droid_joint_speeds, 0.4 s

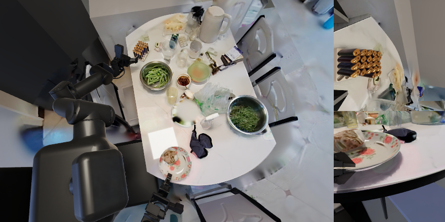R joints 8 -56 55 -122 -112 -9 -16, 239 -66 27, 46 64 -62, -36 -50 -78, 3. L joints 48 27 45 -90 58 1 13, 133 773 100, 51 75 -41, 83 -56 0, 107. Camera 239 8 1068, 6 30 -95, 98 -19 0

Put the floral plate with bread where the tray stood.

[0.02, 0.00, 0.00, -0.02, 0.03, -0.03, -0.02, 0.77, 0.00, 0.00, 0.00, 0.00, 0.00, 0.00, 0.00, 0.00]
